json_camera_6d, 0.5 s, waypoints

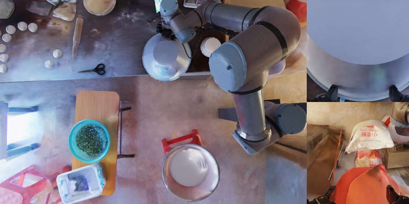R 1097 -259 290, 5 -43 90, -99 9 10, 87. L 100 -387 1056, 12 4 99, -97 -22 12, 88. Camera 1092, -11 -4 -99
{"right": {"position": [1.097, -0.259, 0.290], "rotation": [0.120, 0.897, 0.425, -0.991, 0.086, 0.098], "gripper": 0.087}, "left": {"position": [0.100, -0.387, 1.056], "rotation": [-0.227, 0.974, -0.013, -0.967, -0.224, 0.125], "gripper": 0.088}}

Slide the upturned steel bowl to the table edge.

{"right": {"position": [1.097, -0.259, 0.290], "rotation": [0.120, 0.897, 0.425, -0.991, 0.086, 0.098], "gripper": 0.088}, "left": {"position": [0.097, -0.375, 1.054], "rotation": [-0.228, 0.974, -0.014, -0.967, -0.225, 0.124], "gripper": 0.088}}
